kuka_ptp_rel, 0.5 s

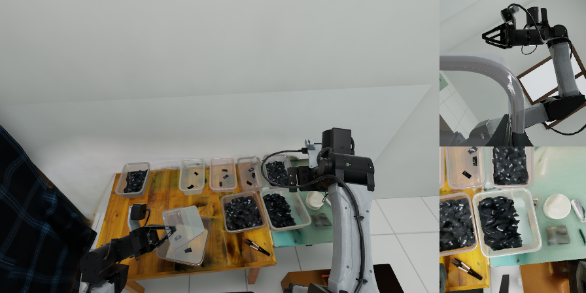R joints -14 78 99 -83 -5 -10, 281 -316 314, 48 -2 -88, -3 -100 0, 98. L joints -10 50 7 77 64 -93, 166 84 287, 21 -95 25, -50 11 86, 2. Camera -88 -58 887, 68 0 -74, -4 -100 -3

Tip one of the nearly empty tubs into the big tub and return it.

L: PTP_REL {A1 0.10, A2 0.64, A3 -0.09, A4 1.16, A5 0.07, A6 -0.20}
L: GRIP(0.0)
